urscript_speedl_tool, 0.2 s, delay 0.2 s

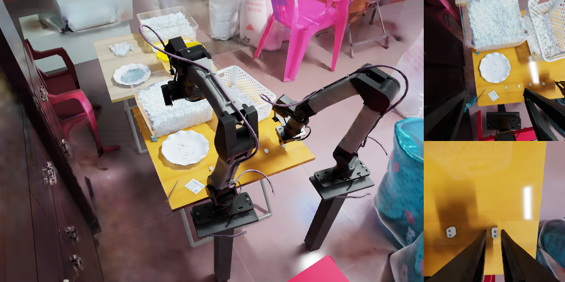R 286 962 922, -12 95 28, 93 0 38, 22. L -94 688 847, -14 90 41, 96 1 30, 90. Camera 991, 0 72 69, 100 1 0

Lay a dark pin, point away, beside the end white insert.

speedl(in_tool([-0.022, 0.016, -0.002, -0.07, -0.09, -0.02]), a=5) # right
rq_move(189) # right
speedl(in_tool([-0.028, 0.003, 0.117, 0.00, -0.15, 0.00]), a=5) # left
rq_move(120) # left
